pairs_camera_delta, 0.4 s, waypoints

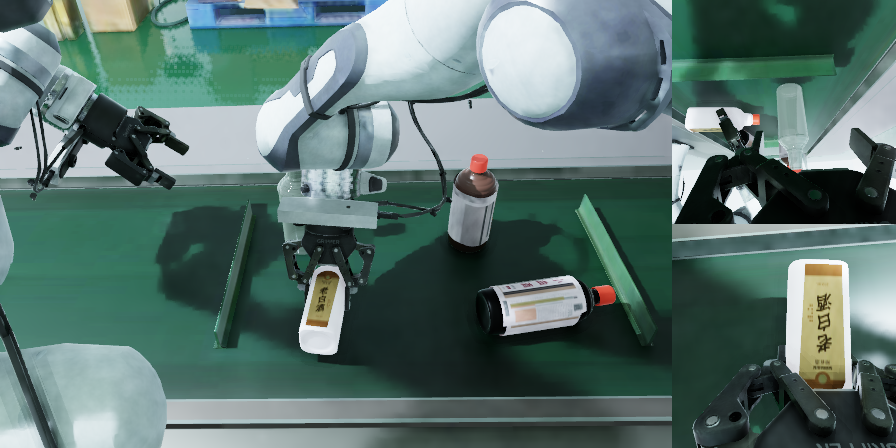R -13 121 867, -2 97 23, -99 -5 11, 56. L -257 -92 926, 77 49 41, 4 -67 74, 88. Camera 702, -4 -75 -66

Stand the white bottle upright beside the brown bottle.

R: position x=+1 y=-31 z=-30 rotation rx=-0.2 ry=+0.3 rz=-0.3 grip=-40 | L: rotation rx=+0.0 ry=+0.0 rz=-0.1
